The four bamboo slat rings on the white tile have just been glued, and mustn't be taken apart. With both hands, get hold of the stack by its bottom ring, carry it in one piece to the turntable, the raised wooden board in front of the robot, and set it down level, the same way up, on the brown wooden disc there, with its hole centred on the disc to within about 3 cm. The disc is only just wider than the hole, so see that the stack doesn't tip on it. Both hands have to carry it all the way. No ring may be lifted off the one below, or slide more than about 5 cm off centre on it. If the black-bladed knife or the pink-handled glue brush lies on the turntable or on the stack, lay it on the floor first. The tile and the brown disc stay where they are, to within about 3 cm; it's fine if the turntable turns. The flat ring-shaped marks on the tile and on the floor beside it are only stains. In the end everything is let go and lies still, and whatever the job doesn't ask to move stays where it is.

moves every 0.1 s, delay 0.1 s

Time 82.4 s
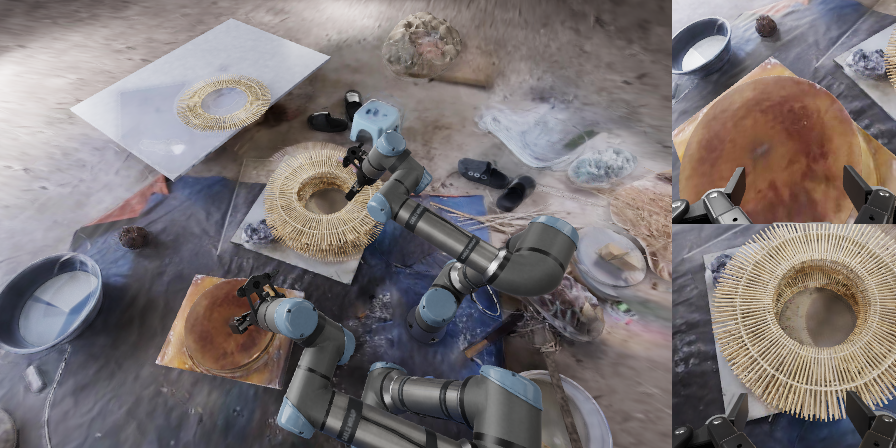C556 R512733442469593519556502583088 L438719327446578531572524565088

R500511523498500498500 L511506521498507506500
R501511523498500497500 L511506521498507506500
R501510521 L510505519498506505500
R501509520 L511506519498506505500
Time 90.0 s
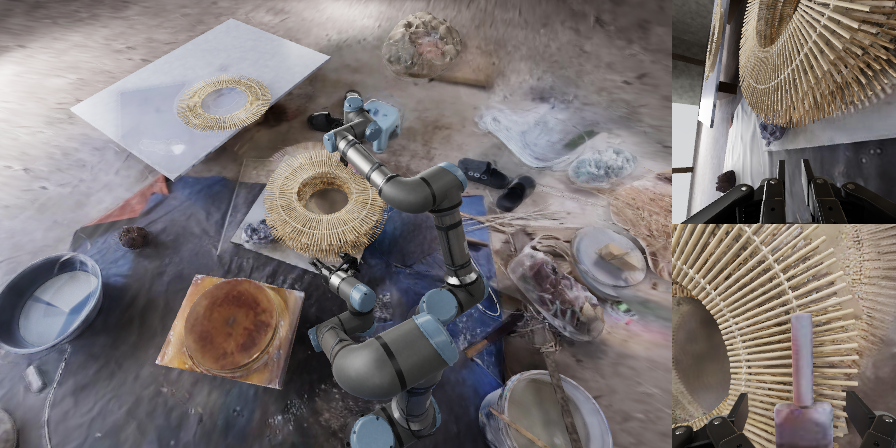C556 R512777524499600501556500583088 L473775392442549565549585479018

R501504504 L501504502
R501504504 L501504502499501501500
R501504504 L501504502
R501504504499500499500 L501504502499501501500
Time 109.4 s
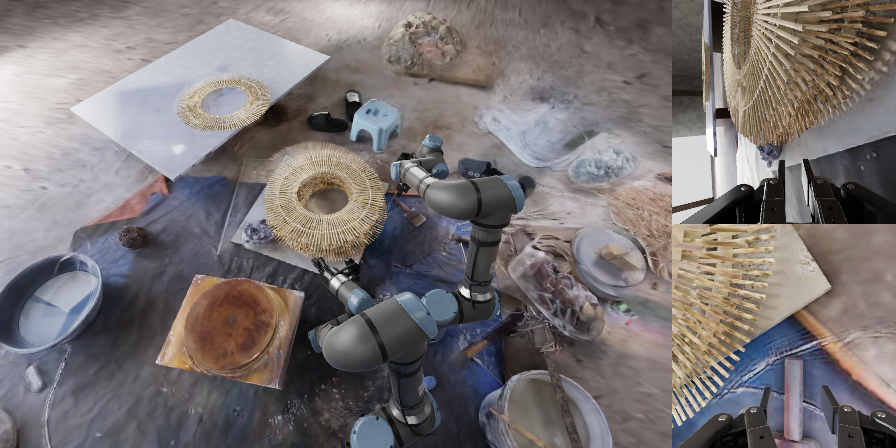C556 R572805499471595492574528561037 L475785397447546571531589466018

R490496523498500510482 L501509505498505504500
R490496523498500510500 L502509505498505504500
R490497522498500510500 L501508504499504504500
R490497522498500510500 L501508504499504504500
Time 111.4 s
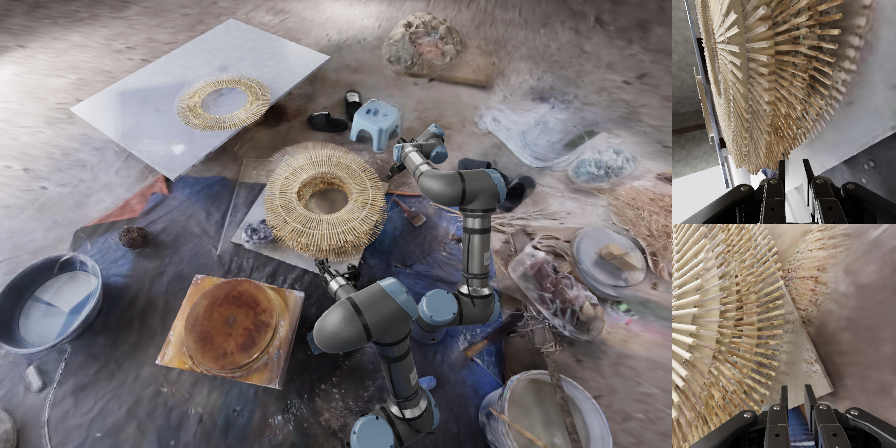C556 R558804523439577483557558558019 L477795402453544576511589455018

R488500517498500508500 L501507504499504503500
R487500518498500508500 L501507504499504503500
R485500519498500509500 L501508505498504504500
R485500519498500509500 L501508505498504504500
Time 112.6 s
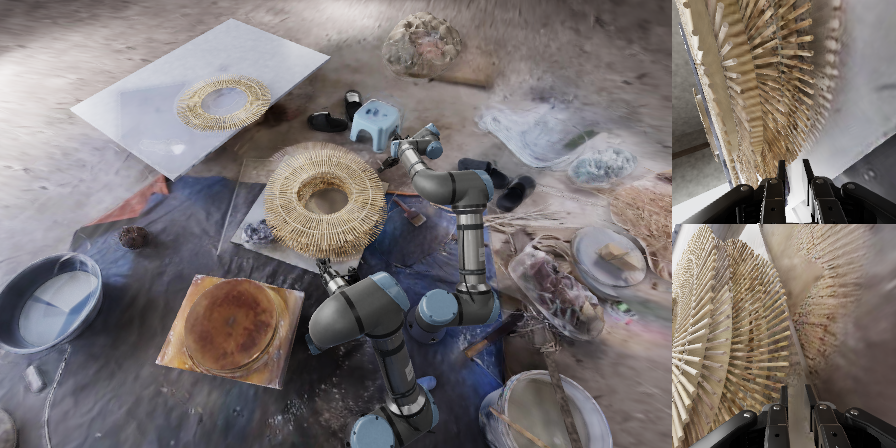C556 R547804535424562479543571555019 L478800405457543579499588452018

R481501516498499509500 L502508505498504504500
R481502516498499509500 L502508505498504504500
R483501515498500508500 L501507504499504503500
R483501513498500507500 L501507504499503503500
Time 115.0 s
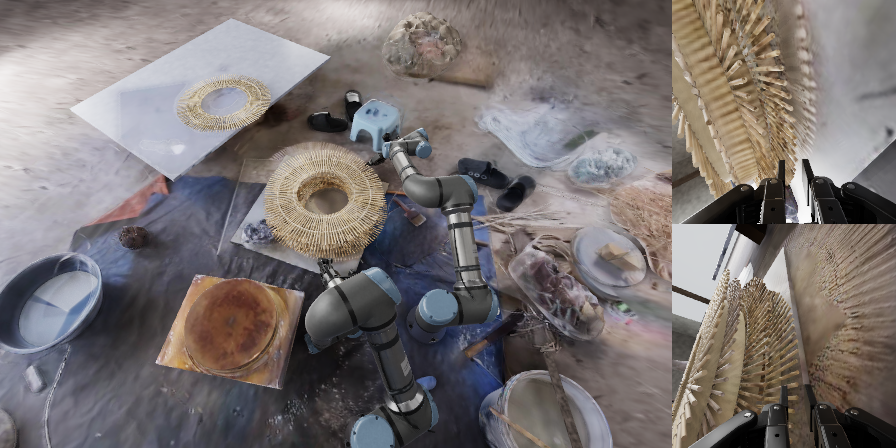C556 R532806544413543475525582551019 L479806408461543581486585449018

R496500502 L500501501
R496500502 L500502501
R496500502
R496500502500500502500 L500501501499501501500
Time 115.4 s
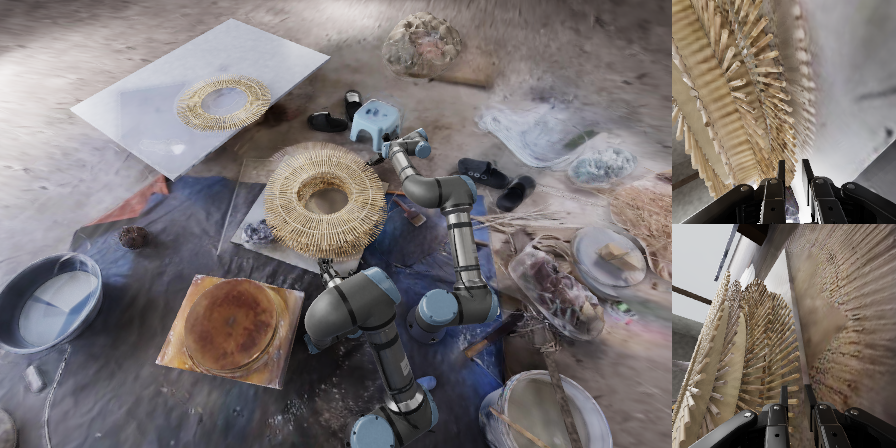C556 R531806545413541475524583551019 L479806409461543582485585449018

R497500502
R498500501
hold
hold
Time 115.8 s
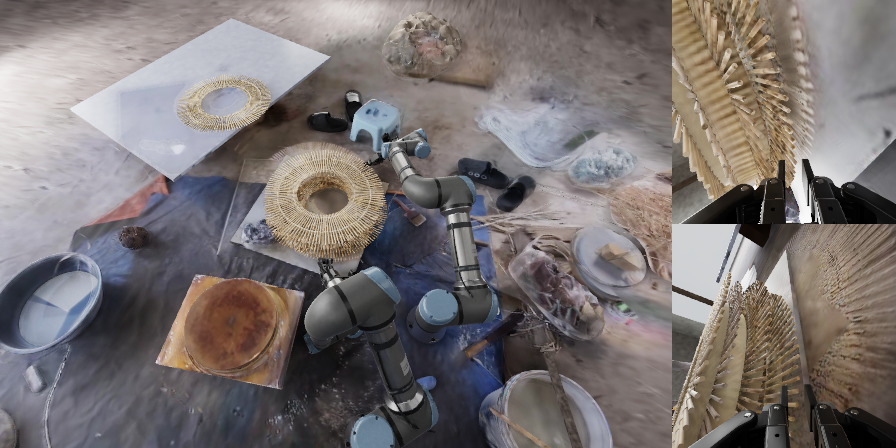C556 R530806545412540475523583551019 L479806409462543582484584448018

hold
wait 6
R495501499 L499502504
R491502497 L497503508
R487504496 L495505511
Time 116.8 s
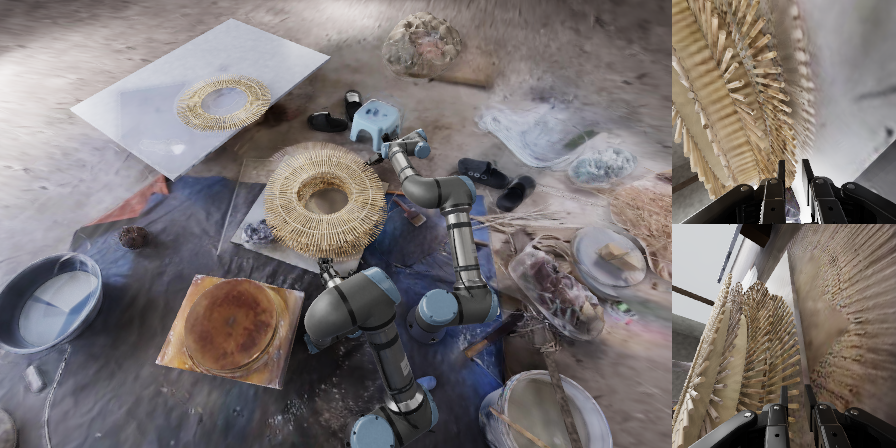C556 R530806545412540475523583551019 L478806409462543582484584448018

R484505495 L494509514
R483504495 L494511515
R482504496 L494511516
R486503497 L495510512
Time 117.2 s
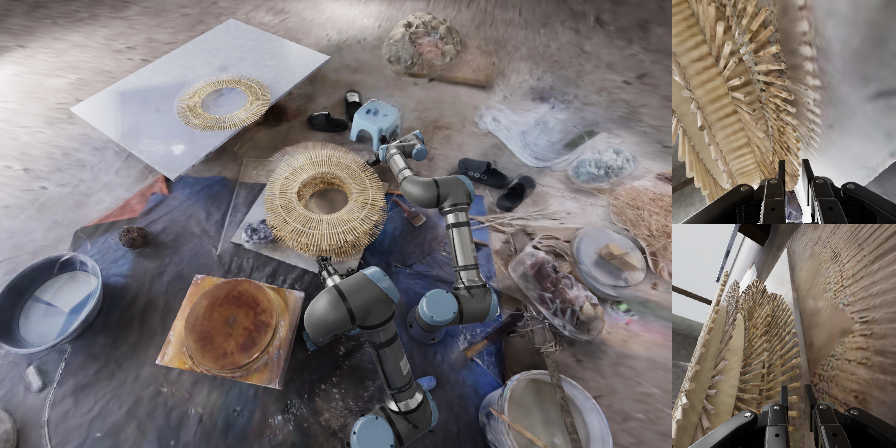C556 R526808544412540474523583551019 L477807412462543582484584449018

R487502497 L496509511
R488502497 L496508511
R489501497 L496507510
R490500497 L497506510
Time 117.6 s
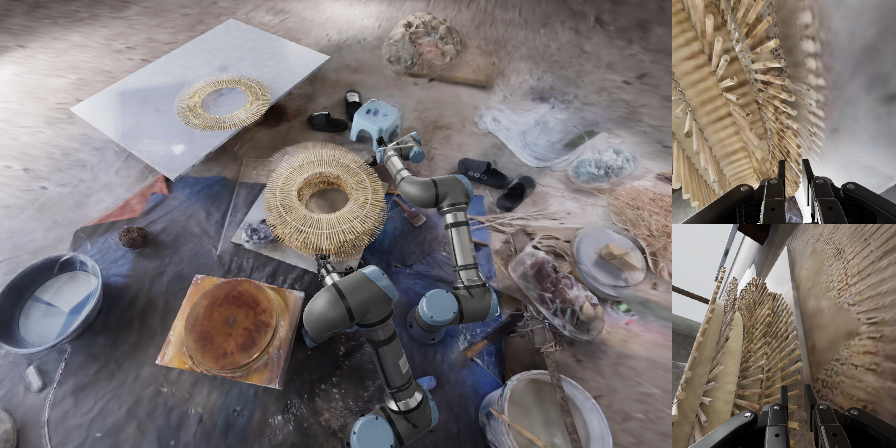C556 R523810543412540474523583551019 L476808415461543582484584448018

R492499497 L497505508
R494498498 L498504506
R496496498 L499503504
R497495499 L500501503
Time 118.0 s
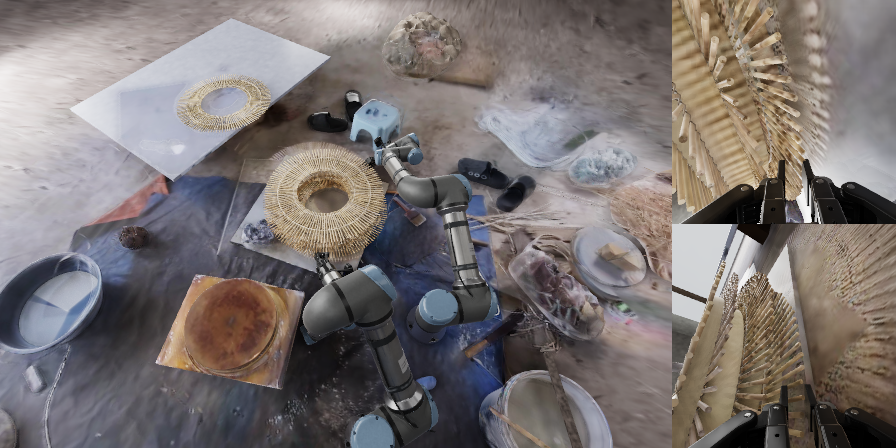C556 R521810542412540474523583551019 L475809417461543582484584448018

R498494499500500500494 L501500502500500500494
R499494500500500500494 L501500501500500500494
R500495500500500500481 L501500501500500500482
R500496500500500500481 L501500501500500500482
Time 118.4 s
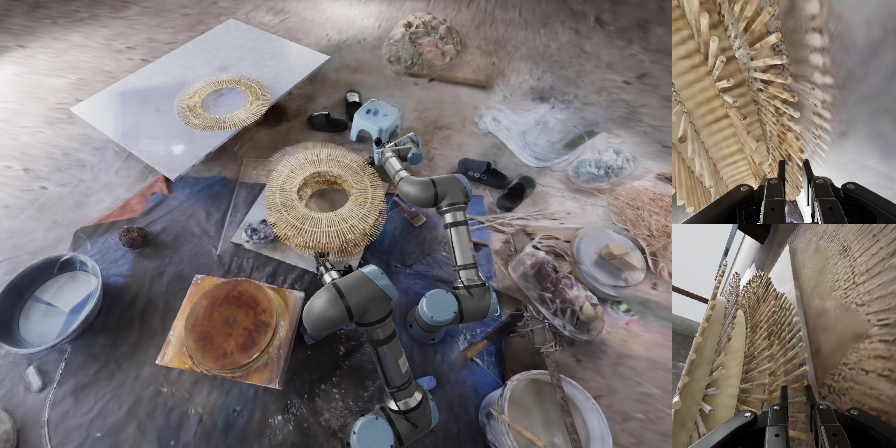C556 R520810542412540474523583550016 L474809417461543581484584448015

R500496500500500500484 L502500501500501500486
R500496500500500500484 L502500501500501500488
R499497499500500500484 L502500498500501500492
R499497500 L502500499500501500492
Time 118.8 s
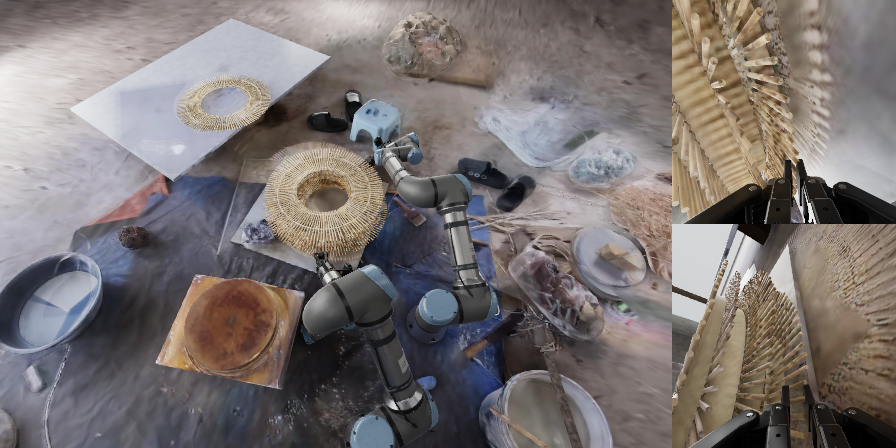C556 R521809542412540474523583550016 L474809417461543581484584448008

R499497500 L502500499500501500492
R499497500
R499497500
R499497500
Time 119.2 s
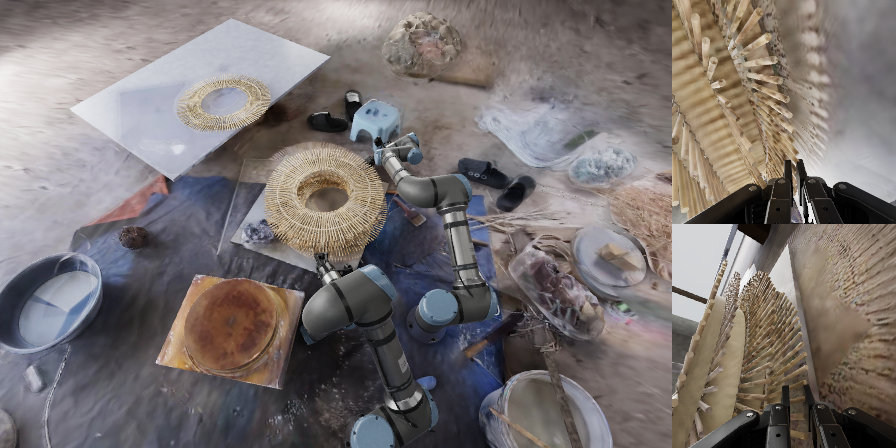C556 R520809542412540474523583550016 L474810417462543582484584448008

R499497500
R500494500 L501496500
R500491500 L501493500
R500488500 L501489500
R500486500 L500486500
R500484500 L500484500
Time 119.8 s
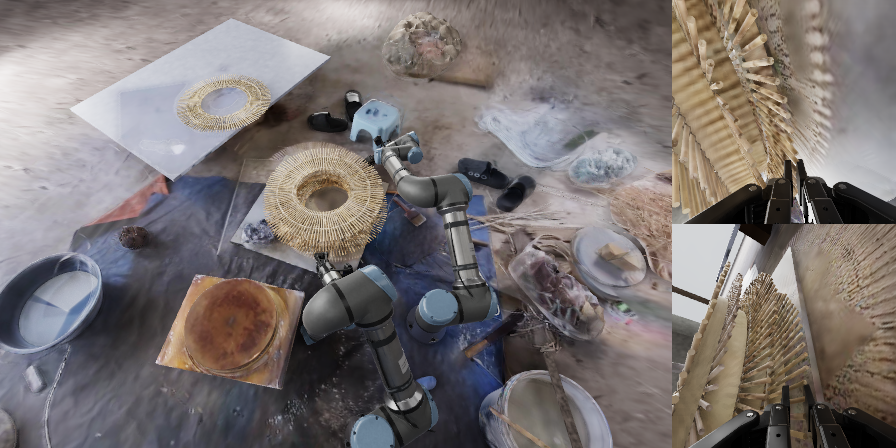C556 R520807542412540474523583550016 L474808417462543582484584448008

R500482500 L500482500
R500486500 L500486500
R500490500 L500490500
R500494500 L501495501
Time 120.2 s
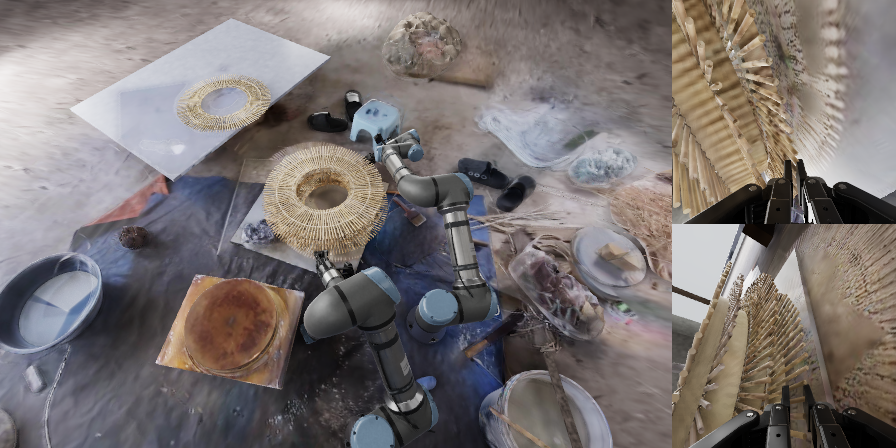C556 R520804542412540474523583550016 L474804417462543582484584448008

R500497500 L501497501
hold
hold
hold
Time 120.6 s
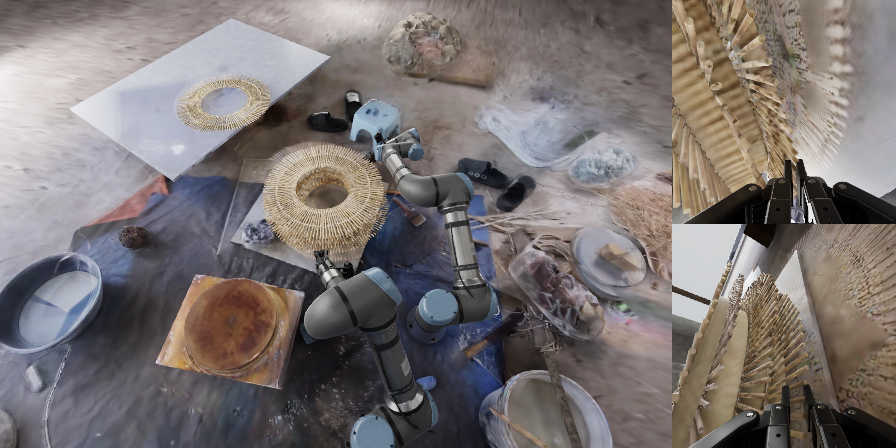C556 R520803542412540475523583551016 L475803417462543582484584448008

hold
R500506500 L501505501
R500511500 L501510501
R500516500 L501514501
R501520500 L500518500
R501521500 L500518500
R501519500 L500516500
R501516500 L500513501
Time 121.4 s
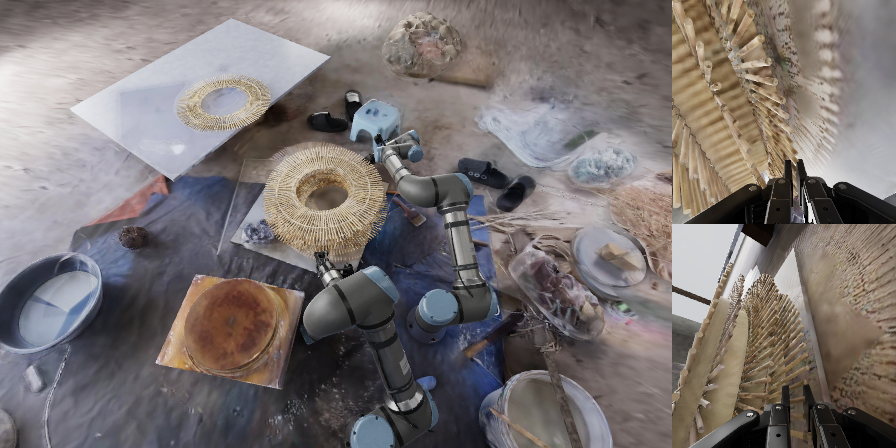C556 R520806542412540475523583551016 L475807417462543582484584448008

R501513500 L500511501
R501510499 L500509500
R501509499 L500507500
R501507499 L500506499500500499514
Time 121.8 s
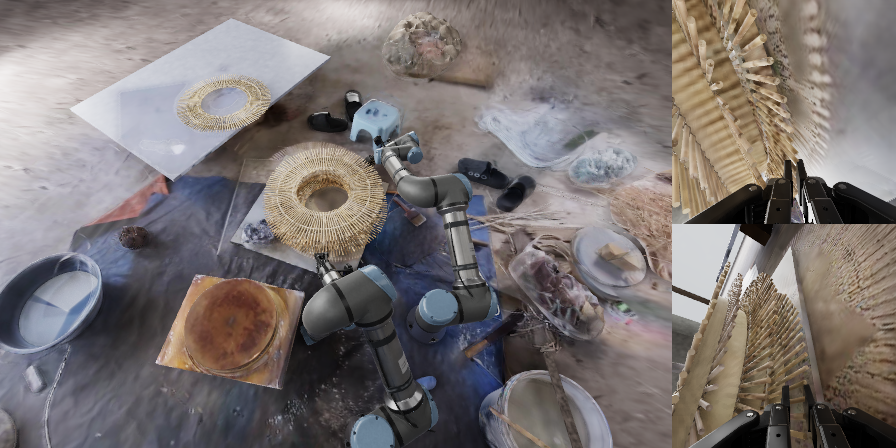C556 R520808542412540475523583551016 L475809417462543582484584448008

R501506499 L499506499500500499511
R501506499 L500505502500500499511
R501505500 L500505504500500500511
R501505500 L500504504500499500505
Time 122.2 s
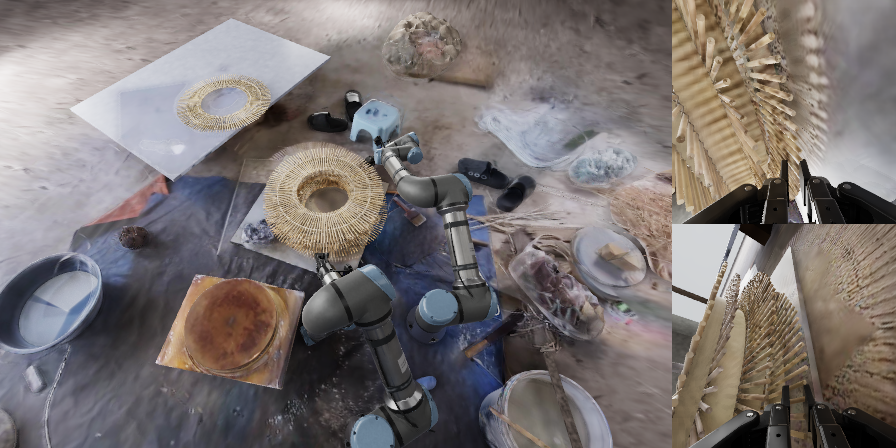C556 R520808542412540475523583551016 L475809417462543582484584449016

R501505500 L500504504
R501504500 L500503503
R501504500 L500502502
R501503500 L500501502
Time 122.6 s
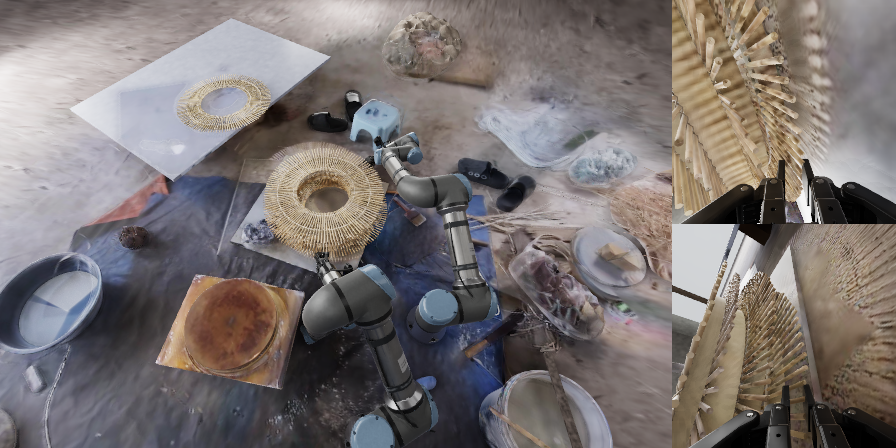C556 R520809542412540475523583551016 L475810418461542582484584449018

R501502500 L501500502
L501499501499500499494
R501500500 L501499501499500500494
L500498501500500500481
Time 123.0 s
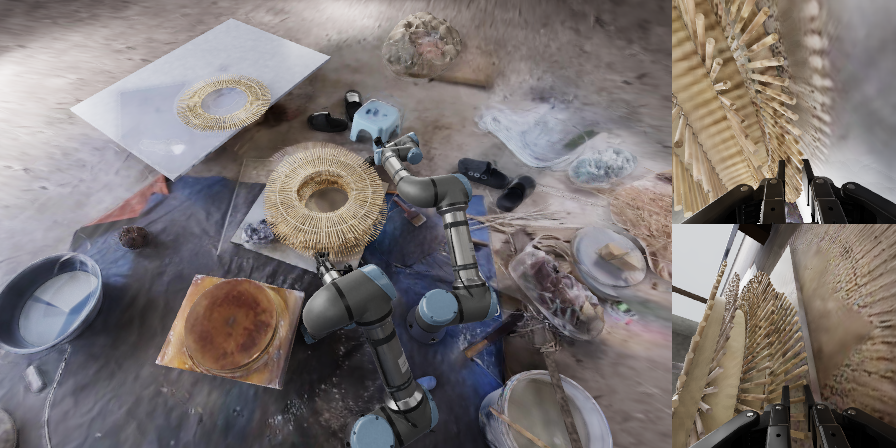C556 R520809542412540474523583551016 L475810418461543582484584448019

L500499501500500500481
R500497499 L501496501500500500485
R500494499 L501493501500501500487
R500490499 L501489501500500500489
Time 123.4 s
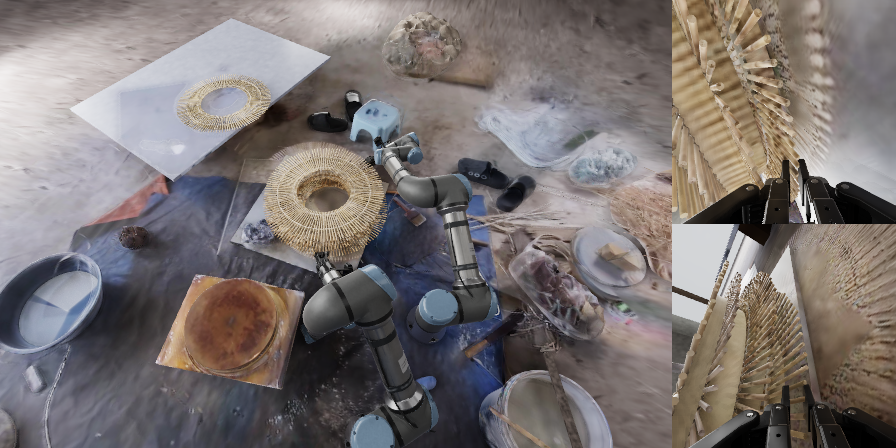C556 R521809542412540475523583550016 L475809418461543582484584448011

R499486499 L501485501500501500489
R499482499 L501483501500501500489
R499480500 L501482501
R499484500 L502486501
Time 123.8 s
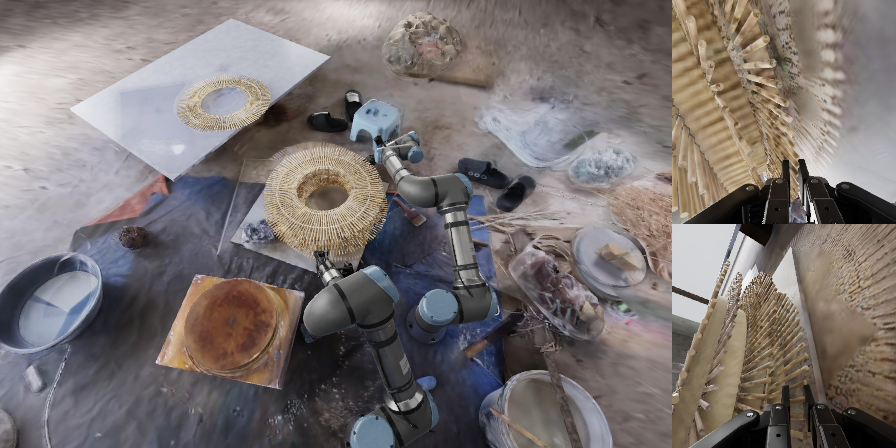C556 R521806542412540474523583550016 L474806418461543582484584448011

R499488500 L502490501
R499492500 L502494501
R499494500 L502497501
R499496500 L502498501
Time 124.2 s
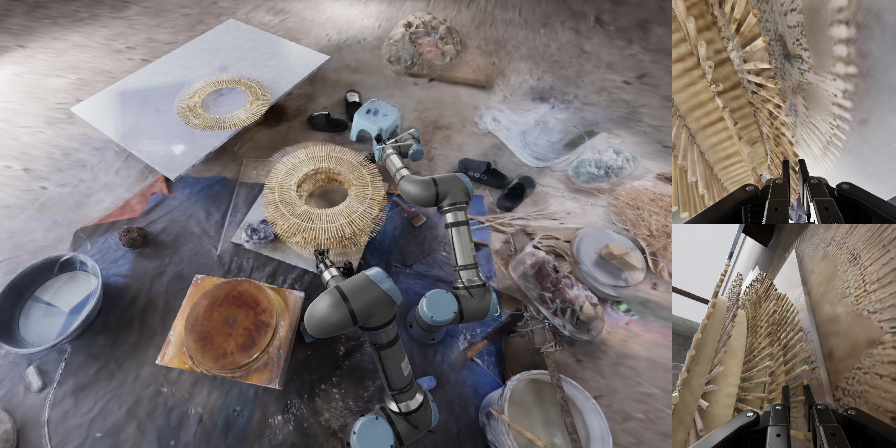C556 R521804542412540474523583550016 L474803418461543582484584448011

R499496500 L502499501
R499496500
R499497500
R499497500
R499497500
R499497500
R499497500
R499497500
R499497500
R499497500
R498491498 L502495499
R497485497501499500490 L502489496500499500490
R496480495501498501490 L503484494
R495477494 L503481492500498501490
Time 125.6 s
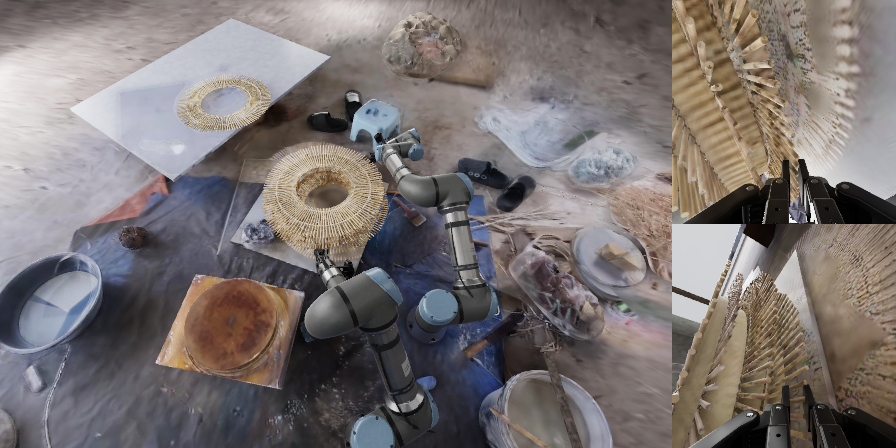C556 R520802542412540474523583550016 L475802417461543582484584448011

R494475494 L503479491
R493474494501498502490 L503478491501498502490
R493473494 L502477491
R494473493501498502490 L502477491
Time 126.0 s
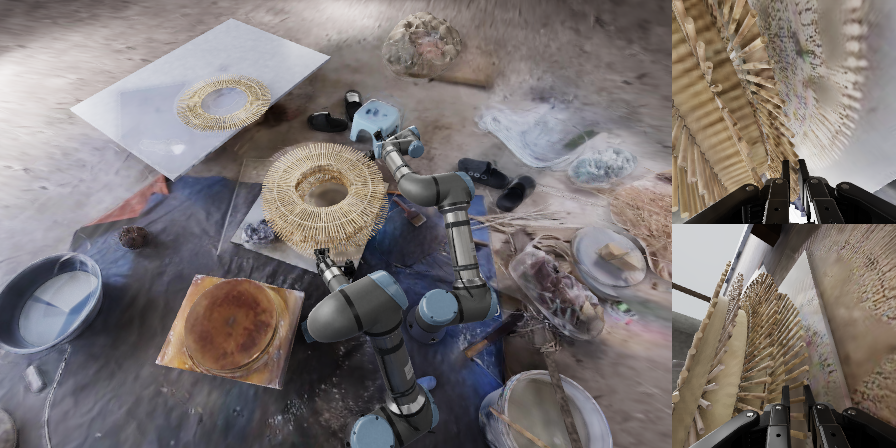C556 R519797540412539473521583551016 L475797415460542581484584448011

R495477494 L502481492
R495477494 L502481492500498501490
R495477494 L502481492
R494476494501498500490 L502480491
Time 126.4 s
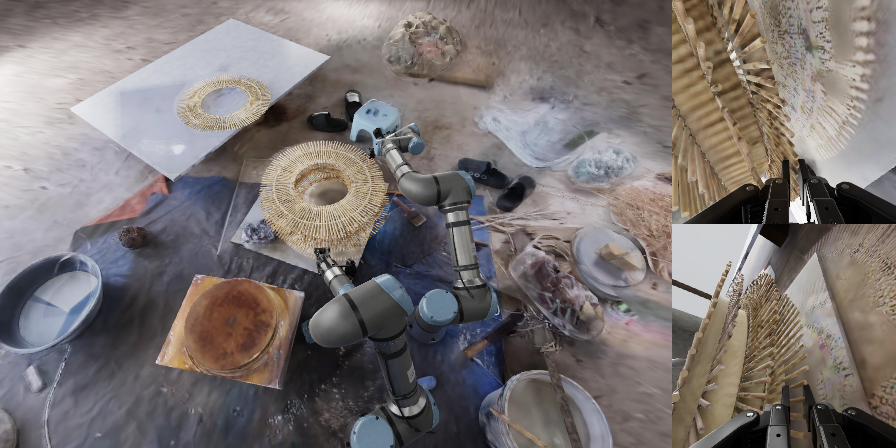C556 R518792539412538472520583552016 L476792413458541581484584449011

R494475493 L502479491
R494475493 L502478490500498500490
R494474493501498500490 L502478490
R494474493 L502478490
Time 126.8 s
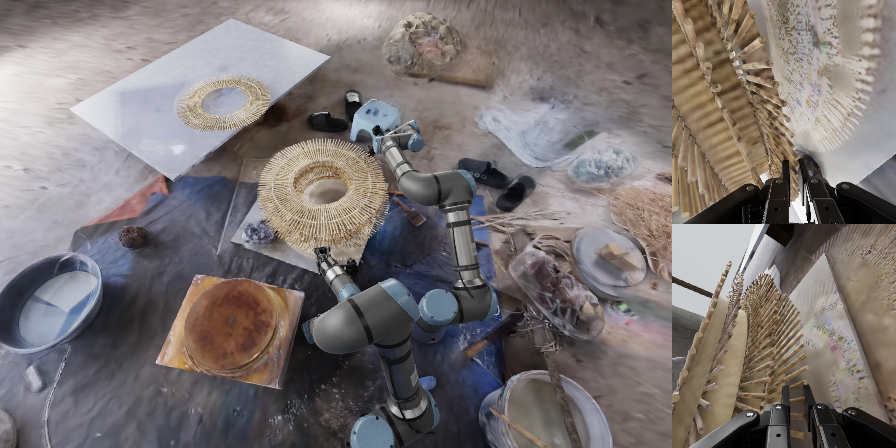C556 R517787537412538471519583552016 L476786411457541581484584449011

R494474493 L502478490500498500490
R495478494 L501482492
R495478494501498500490 L501482492
R495478493 L500482492
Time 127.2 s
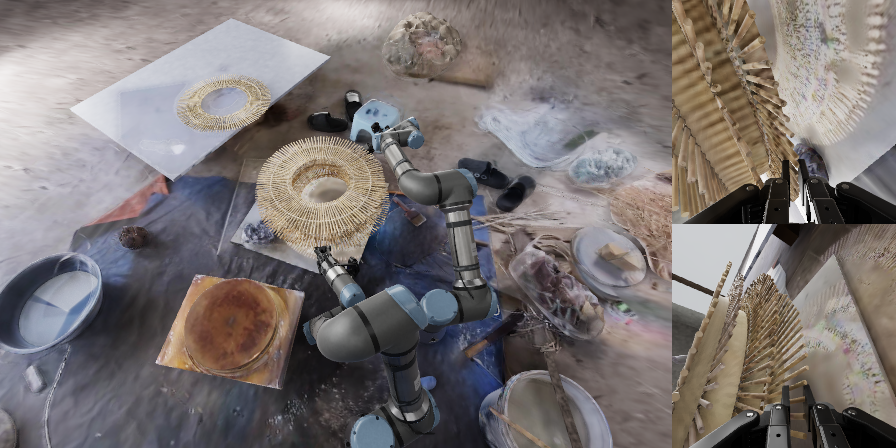C556 R515782536413538470519583552016 L477781409456541580485584449011

R495477492 L500481491500498500490
R494475492 L500479490
R494474491500498500490 L500479490
R494475491 L500478489
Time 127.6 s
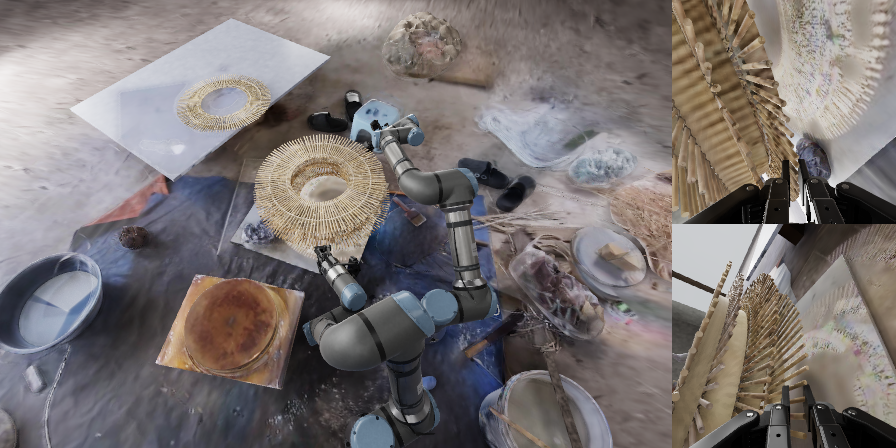C556 R514777534413538469518583553016 L477776407456541580485584448011

R494475491 L500478489500498500490
R493474491 L500478490
R495478493 L500482492
R495479492501499500490 L499483491
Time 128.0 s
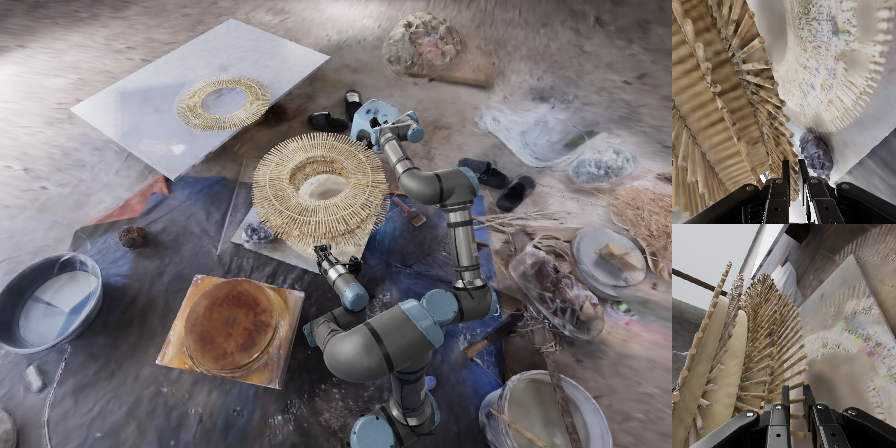C556 R513771532413538468517583553016 L477771404455541579486584448011

R495479491 L498483491
R494478490 L498482490499499500490
R494477490500498500490 L498480489
R493476489 L498480488499498500490
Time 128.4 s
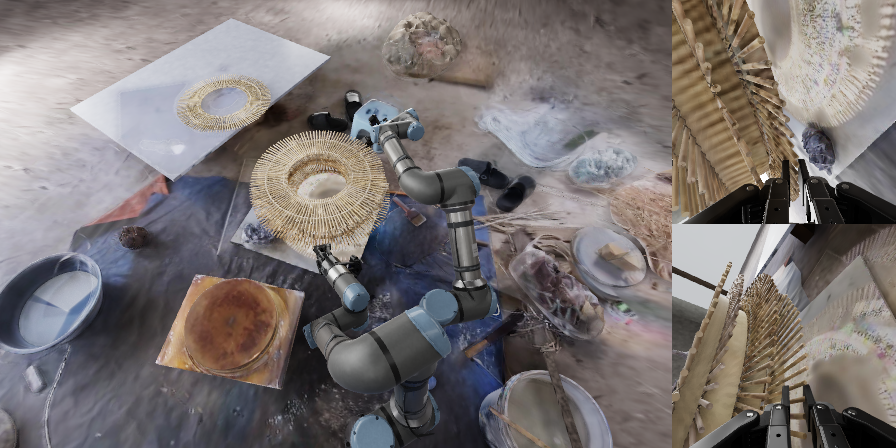C556 R512768530414538468517583553016 L477767402454541579486584448011

R493476489 L498479488
R493475489 L497479488
R493475489 L497479488
R495479491 L497484490
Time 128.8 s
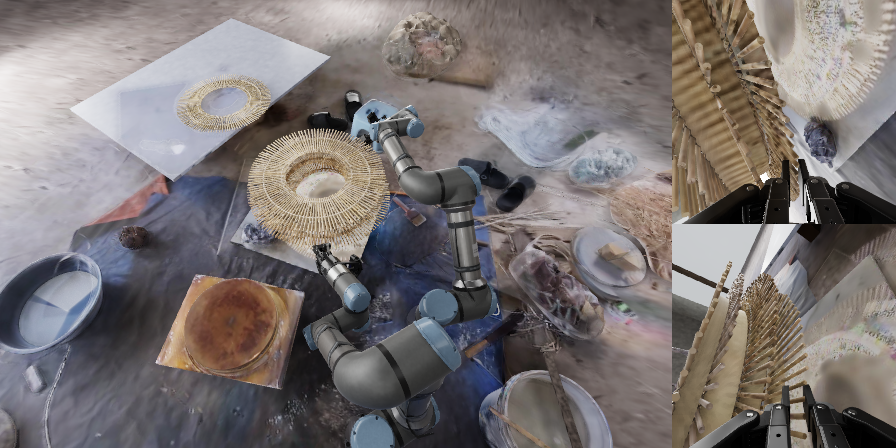C556 R510762528414538466517583553016 L476761399453541578486584448011

R495480490 L497484490
R495480490 L496484490
R494479488 L495483488
R494478487 L495482488
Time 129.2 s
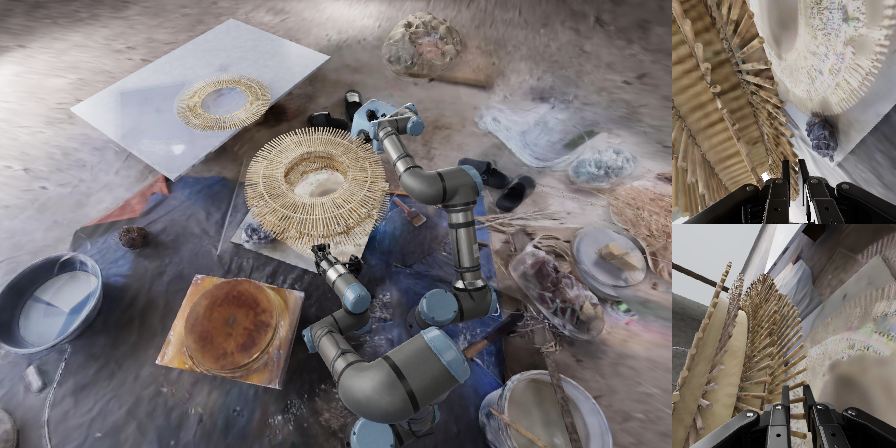C556 R509758525414538466517583553016 L476757397453541578487584448011

R493477487501499501490 L495481487
R493477487 L495481487
R493476487 L495481487
R493477486 L494481486
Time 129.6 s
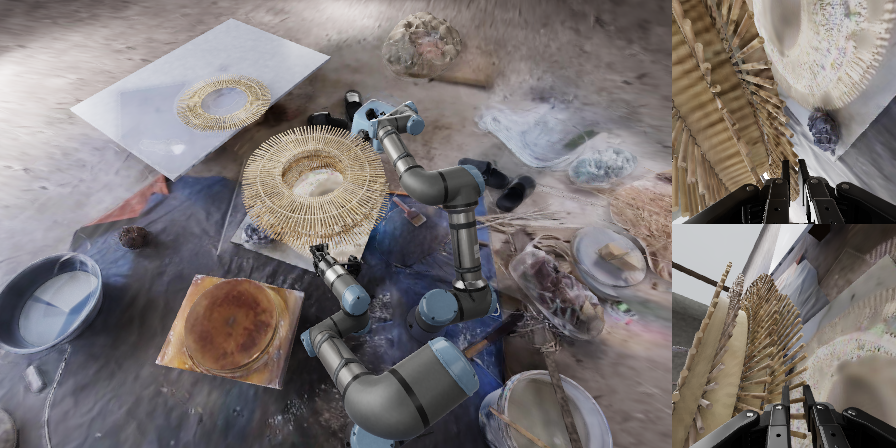C556 R508754523414538466516583553016 L475753394453541578487584448011

R495481489 L495485489
R495481488 L494485489
R495482488 L493486488
R494481486 L492485487
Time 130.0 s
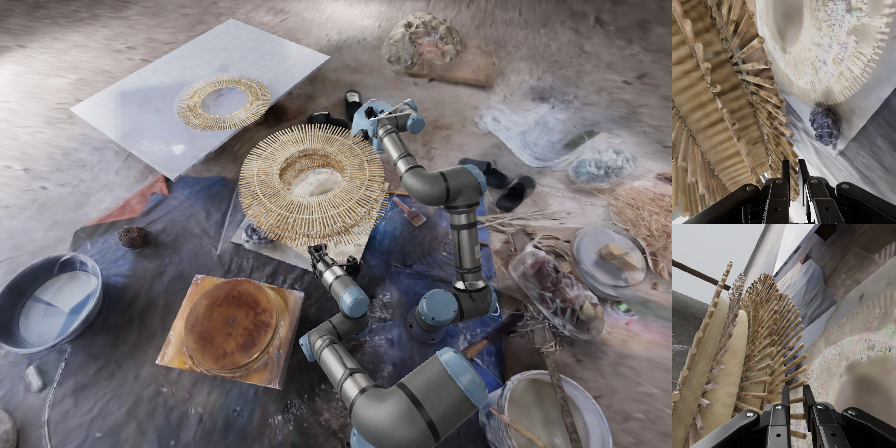C556 R506749519414538466516583553016 L473748391453541578487584448011

R493480485 L491484486
R493480484 L491484485
R493479484501501500490 L490484485
R493479484 L490484485
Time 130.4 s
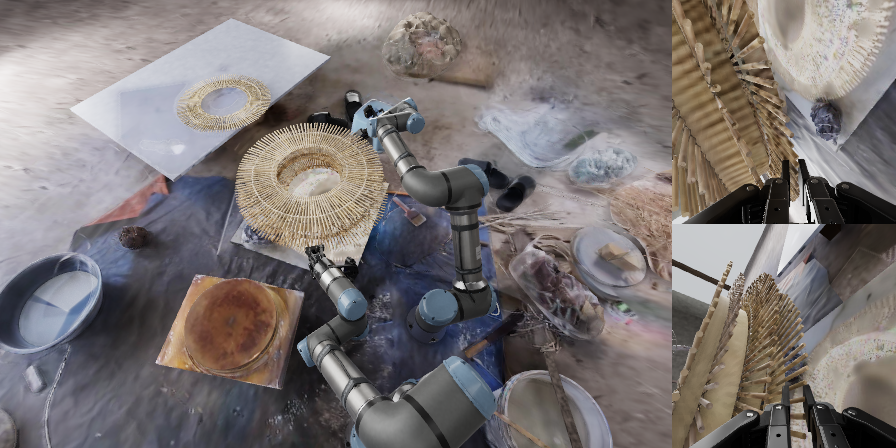C556 R505745516414538466516583553016 L472745388453541578487584448011

R493479484 L490484485
R495483487 L492487488
R495484486 L491488488
R495485485500501500490 L490488487500501500490
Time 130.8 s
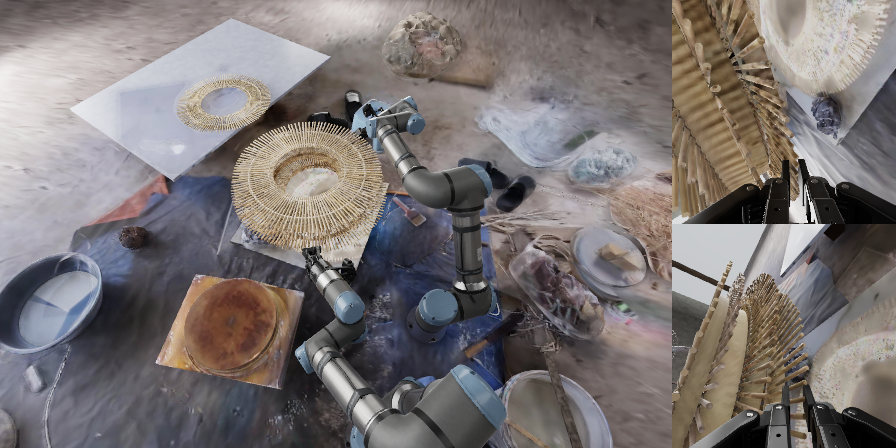C556 R504741512414538466516583553016 L470741384453541578486584448011

R494484484 L489488486
R494483483 L488487485
R493483482500502500490 L488487484
R493483482 L488486484500501499490
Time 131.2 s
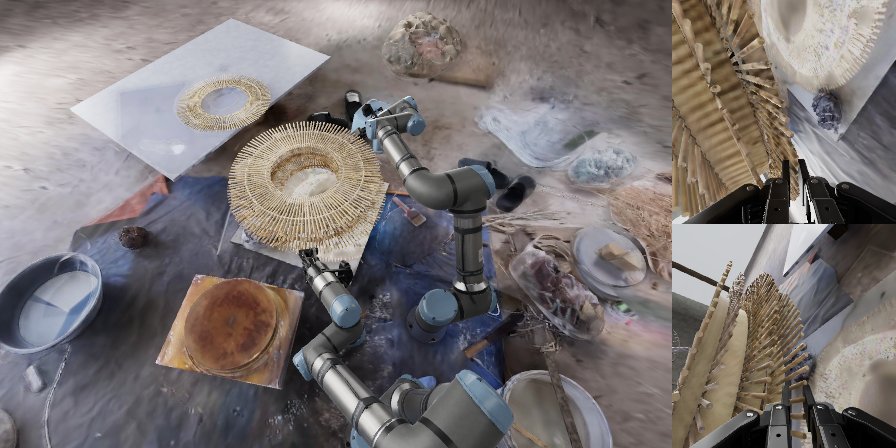C556 R502738509414538467517583553016 L467737381454541579486584448011

R493483481 L487486484
R493483481 L487486484500502499490
R495485485 L490489487
R495486485501501501490 L489490487
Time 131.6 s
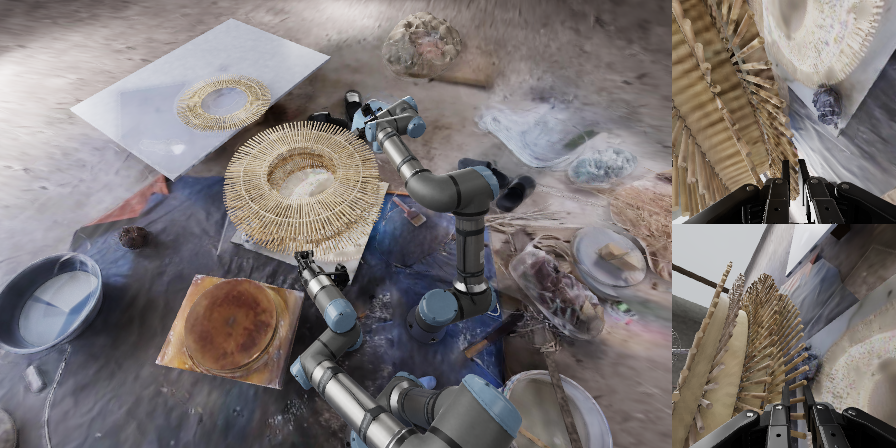C556 R501734505413539468518583552016 L464734377455541579486584448011

R495487484 L489491487
R494486483501502501490 L488491485499501500490
R494486481 L487490484
R493486480 L486490484499502500490
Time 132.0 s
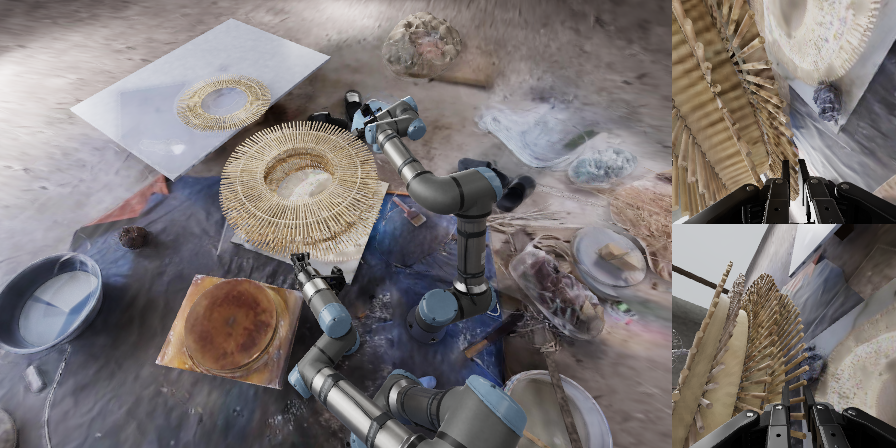C556 R500732501413538469518583552016 L462731374456541580485584448011

R493486480500502500490 L485490483
R493485480 L485489483
R493485480 L485489483
R494488484 L488490487500501500490
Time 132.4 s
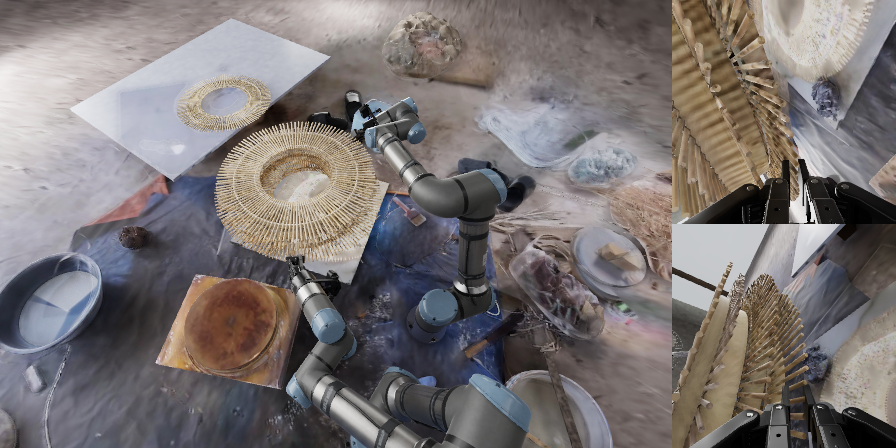C556 R498729496413538470519583552016 L459729370457541580485584448011

R494489483501502500490 L488491487
R494489483 L487491486500502500490
R494489481 L486491485
R493489480 L486491484
